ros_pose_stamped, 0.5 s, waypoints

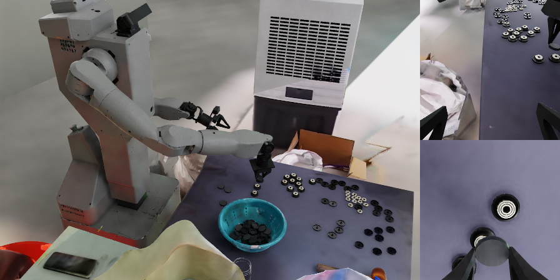R 676 60 59, -10 15 -98, 84 54 0, 32. L 442 248 142, 92 -1 -38, -2 -100 -2, 89. Camera 977 -1451 1307, -28 78 -56, 94 34 0
right_pose: {position: {x: 0.6761, y: 0.0597, z: 0.0594}, orientation: {x: -0.476, y: -0.875, z: -0.042, w: 0.080}}
right_gripper: {position: 0.0317}
left_pose: {position: {x: 0.4424, y: 0.2481, z: 0.1419}, orientation: {x: -0.831, y: 0.011, z: -0.557, w: 0.003}}
left_gripper: {position: 0.0895}

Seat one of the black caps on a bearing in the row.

right_pose: {position: {x: 0.6802, y: 0.0712, z: 0.0509}, orientation: {x: -0.477, y: -0.874, z: -0.044, w: 0.081}}
right_gripper: {position: 0.0257}
left_pose: {position: {x: 0.4424, y: 0.2481, z: 0.1424}, orientation: {x: -0.831, y: 0.011, z: -0.557, w: 0.003}}
left_gripper: {position: 0.0893}
